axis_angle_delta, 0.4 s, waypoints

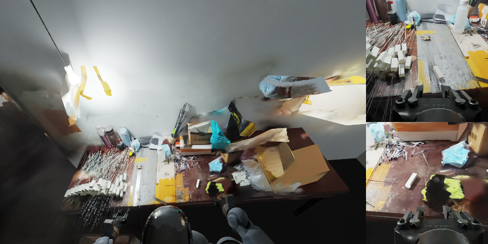R 351 -273 127, 64 13 -76, 10 -99 -8, 37. L 327 329 114, 78 -9 -62, -11 -99 0, 36. Camera -71 -49 1284, 70 -3 -71, -7 -100 -3

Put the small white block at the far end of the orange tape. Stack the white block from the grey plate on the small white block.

right position: 9.3 7.3 -1.6; rotation: -0.02 0.85 -0.53 27.6; gripper: 3.6
left position: 4.0 -3.6 -3.6; rotation: -0.01 0.44 0.90 14.8; gripper: 3.6
